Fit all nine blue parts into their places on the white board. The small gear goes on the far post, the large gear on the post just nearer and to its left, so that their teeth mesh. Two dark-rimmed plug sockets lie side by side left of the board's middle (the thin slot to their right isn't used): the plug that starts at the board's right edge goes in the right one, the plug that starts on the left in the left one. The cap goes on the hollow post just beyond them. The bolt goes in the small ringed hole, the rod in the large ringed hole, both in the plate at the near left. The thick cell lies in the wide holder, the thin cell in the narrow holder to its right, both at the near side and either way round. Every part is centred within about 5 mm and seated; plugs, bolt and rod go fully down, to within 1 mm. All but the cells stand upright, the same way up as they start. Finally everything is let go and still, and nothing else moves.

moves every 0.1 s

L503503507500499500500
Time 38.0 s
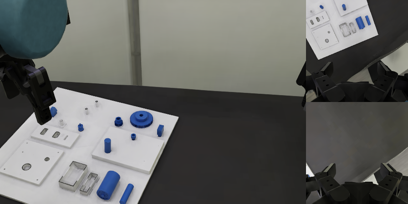C540 R573606362499600499572500431085 L451602366503600501573499431085

L511513524500495500500
L522530549499490500500
L534551575499484501500
L544575595499479501500
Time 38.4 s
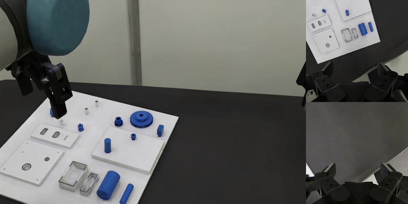C540 R573606362499600500572500431085 L456608375502600501577499437085

L536565579499483501500
L538582583499481501500
L538594581499480501500
L529578563499484501500
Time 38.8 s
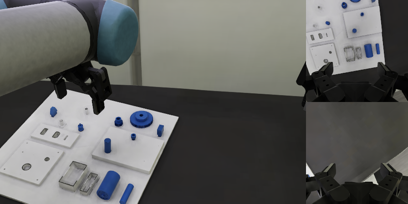C540 R573606362499600500572500431085 L466626396501600501587499450085

L529586560499483501500
L524583551499484501500
L520571540499487501500
L513552528499490501500
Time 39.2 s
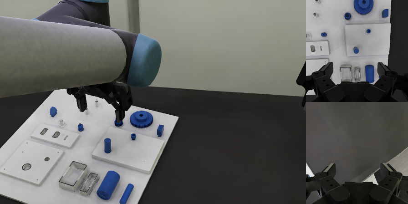C540 R573606362499600500572500431085 L473645409501600500592500462085

L508533516499494501500
L504519508500497501500
L502510504
L501505501
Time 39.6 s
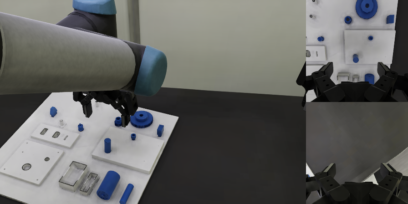C540 R573606362499600500572500431085 L474651412500600500594500465085

L500503500
L500502499
L500502499
L500502498
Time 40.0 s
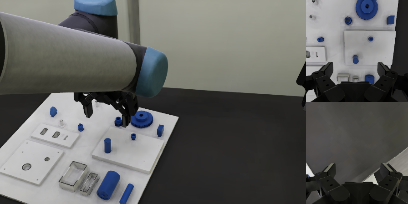C540 R573606362499600500572500431085 L474651412500600501594500465085

L499501498
hold
hold
hold
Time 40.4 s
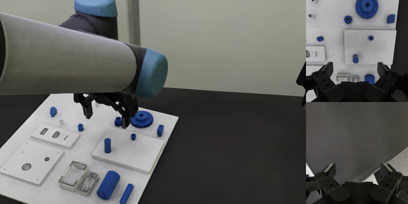C540 R573606362499600500572500431085 L474652411500600500594501465085

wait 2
L500515499
L498544495
L497559492
L498553492
L498538494
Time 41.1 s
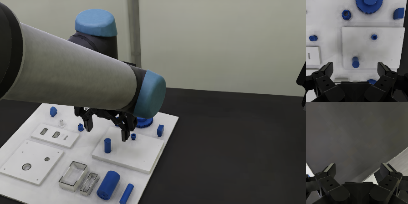C540 R573606362499600500572500431085 L474662410500600501594501465085

L499522496
L500512498
L500506499
L501504499
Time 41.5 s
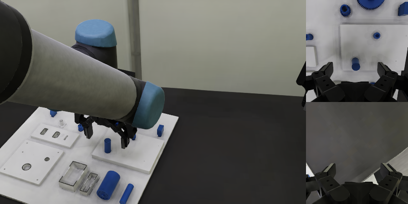C540 R573606362499600500572500431085 L473666409500600501594501465085

L501502500
hold
hold
hold
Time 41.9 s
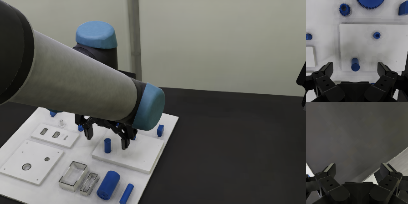C540 R573606362499600500572500431085 L473667409500600500594500465085

hold
hold
L500499500500500500460
L500499500500500499460
L500499501500500499460
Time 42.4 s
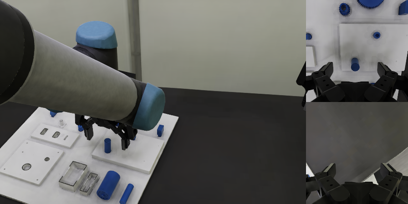C540 R573606362499600500572500431085 L473667409500600500594500465079

L500498501
L500498501500500500460
L500498501500500500460
L499499500500500500460
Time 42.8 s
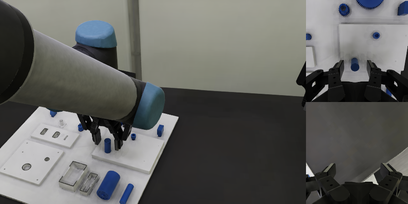C540 R573606362499600500572500431085 L474667409500600500594500465041

L499499500500500500460
L499499500500500500464
L500500500500500500477
L500500500500500500485
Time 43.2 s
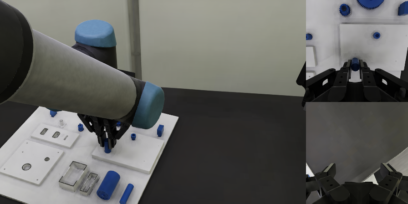C540 R573606362499600500572500431085 L473666409500600500594500465015

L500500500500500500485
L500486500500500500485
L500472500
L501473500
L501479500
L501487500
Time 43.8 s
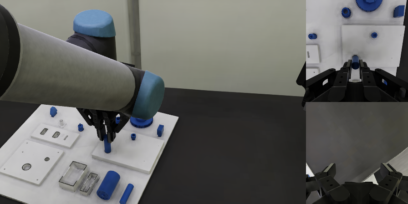C540 R573606362499600500572500431085 L473661409500600500594500465014

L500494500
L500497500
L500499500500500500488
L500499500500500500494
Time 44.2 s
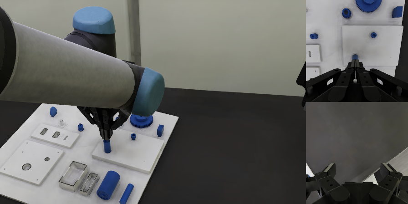C540 R573606362499600500572500431085 L473660409500600500594500465001

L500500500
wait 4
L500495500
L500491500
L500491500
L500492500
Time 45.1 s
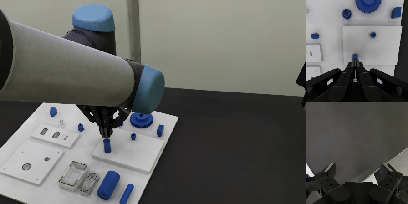C540 R573606362499600499572500431085 L473658409500600500594500465001

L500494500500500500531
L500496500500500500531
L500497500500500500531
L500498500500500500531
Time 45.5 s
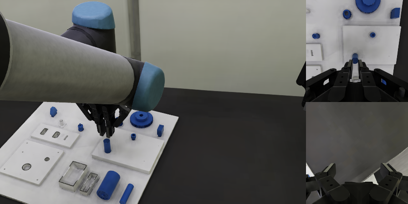C540 R573606362499600499572500431085 L473657409500600500594500465019

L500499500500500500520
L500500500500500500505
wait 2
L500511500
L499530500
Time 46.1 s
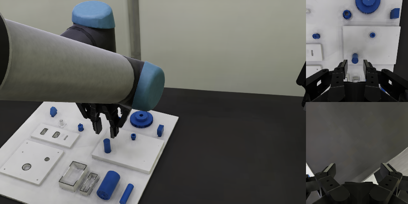C540 R573606362499600499572500431085 L473657410500600500594500465032

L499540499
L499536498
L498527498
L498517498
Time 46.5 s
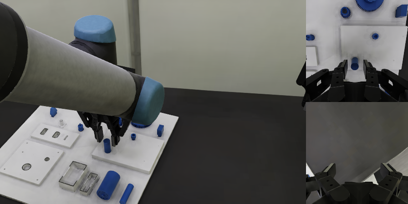C540 R573606362499600499572500431085 L474665410500600501594500465032

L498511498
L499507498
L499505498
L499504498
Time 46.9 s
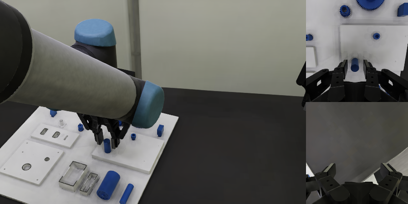C540 R573606362499600499572500431085 L473666410500600500594500465032

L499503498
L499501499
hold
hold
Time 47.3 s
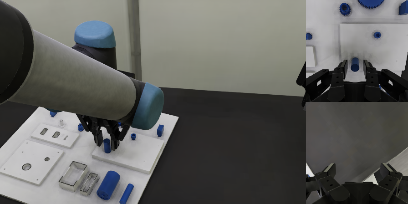C540 R573606362499600499572500431085 L473667409500600500594500465032

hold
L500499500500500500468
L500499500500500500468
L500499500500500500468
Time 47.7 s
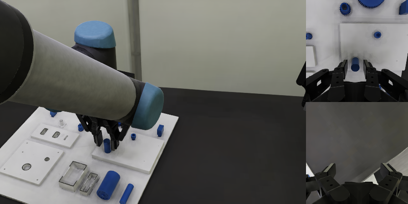C540 R573606362499600499572500431085 L473667409500600500594500465026

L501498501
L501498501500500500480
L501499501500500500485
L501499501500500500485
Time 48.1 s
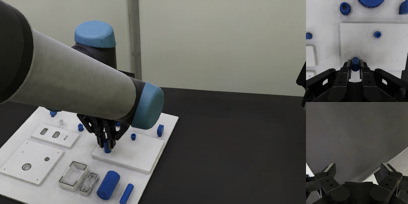C540 R573606362499600499572500431085 L473667409500600499594500465015

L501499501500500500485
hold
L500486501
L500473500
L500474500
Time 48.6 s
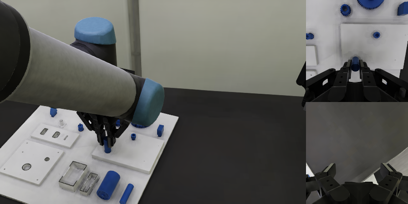C540 R573606362499600499572500431085 L473664409500600499594500465015

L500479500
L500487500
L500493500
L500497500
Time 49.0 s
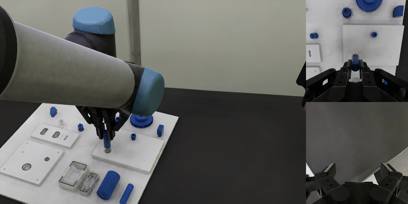C540 R573606362499600499572500431085 L473660409500600499594500465015

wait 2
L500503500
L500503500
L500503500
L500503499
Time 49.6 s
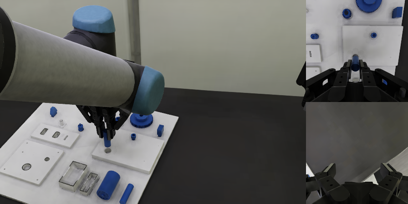C540 R573606362499600499572500431085 L473659410500600500594500465015

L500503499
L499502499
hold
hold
